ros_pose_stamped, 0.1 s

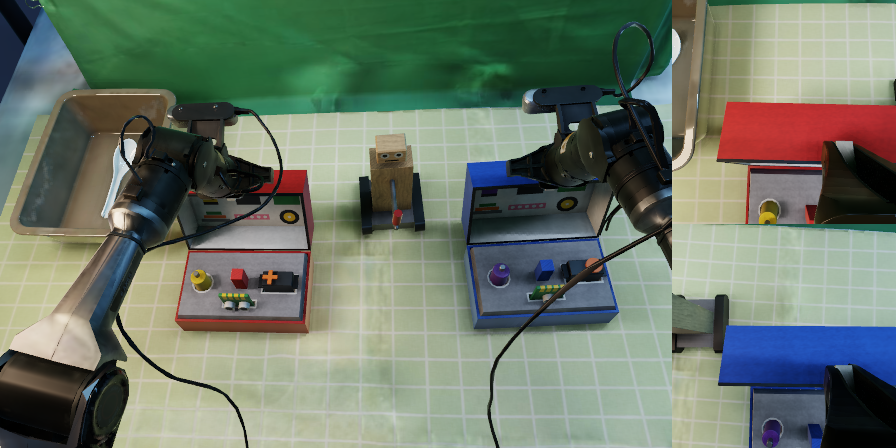R 455 -207 182, 43 4 -90, 8 -100 -1, 12. L 441 233 180, 44 0 -90, 0 -100 0, 12. Camera -2 5 851, 49 10 -87, 5 -100 -8
right_pose: {position: {x: 0.4545, y: -0.2069, z: 0.1823}, orientation: {x: -0.974, y: -0.038, z: -0.222, w: 0.014}}
right_gripper: {position: 0.0120}
left_pose: {position: {x: 0.4409, y: 0.2334, z: 0.1800}, orientation: {x: -0.975, y: 0.000, z: -0.224, w: 0.002}}
left_gripper: {position: 0.0120}

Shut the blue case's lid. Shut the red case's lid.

right_pose: {position: {x: 0.4545, y: -0.2070, z: 0.1823}, orientation: {x: -0.974, y: -0.038, z: -0.222, w: 0.013}}
right_gripper: {position: 0.0027}
left_pose: {position: {x: 0.4391, y: 0.2332, z: 0.1814}, orientation: {x: -0.975, y: 0.001, z: -0.224, w: 0.003}}
left_gripper: {position: 0.0024}
